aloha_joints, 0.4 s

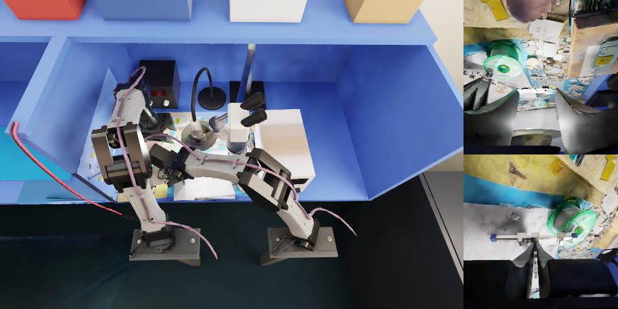R joints 66 124 94 -37 10 -50, 249 187 29, 31 28 -91, 85 34 39, 4. L joints 10 110 89 -68 9 -76, 360 233 89, 4 -15 -99, 100 -7 5, 50. Camera -117 33 852, 46 -3 -89, -2 -100 2
[0.171, 1.926, 1.556, -1.192, 0.148, -1.321, 0.58, 1.144, 2.171, 1.648, -0.649, 0.166, -0.868, 0.04]

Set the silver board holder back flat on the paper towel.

[0.171, 1.926, 1.556, -1.192, 0.148, -1.321, 0.42, 1.160, 2.188, 1.710, -0.725, 0.199, -0.847, 0.00]
